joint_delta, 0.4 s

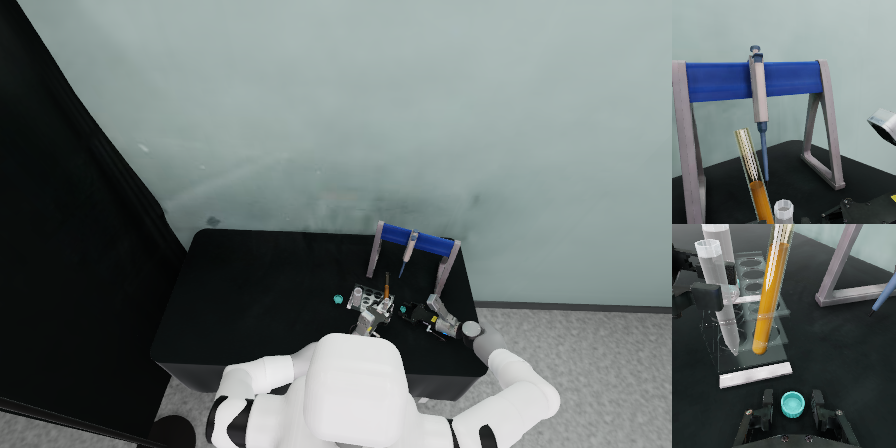R joints 47 52 -91 -59 65 -30 38, 478 -210 14, 46 81 -36, 87 -49 0, 37. L joints -29 17 78 -84 -33 -11 36, 448 -122 101, 84 -54 -7, -55 -84 0, 33. Camera -94 24 1215, 63 4 -78, 9 -100 1

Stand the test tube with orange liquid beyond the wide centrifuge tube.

R517551506432503532496501 L515557504422503516509501
